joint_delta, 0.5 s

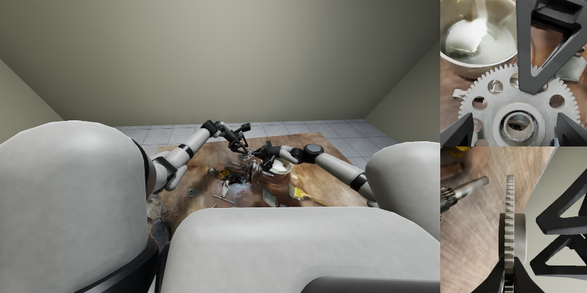R joints -8 55 -22 -106 -54 -39 -15, 500 -118 177, 41 74 -53, 26 46 85, 5. L joints -28 11 -32 -78 -6 17 -80, 524 -79 185, -27 -75 -60, -96 20 17, 60. Torso joints 680. Base. Camera 62 60 679, 70 0 -72, -1 -100 0

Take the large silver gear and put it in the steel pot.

R501507503487513510504495 L488549510438524533485490 B500500500
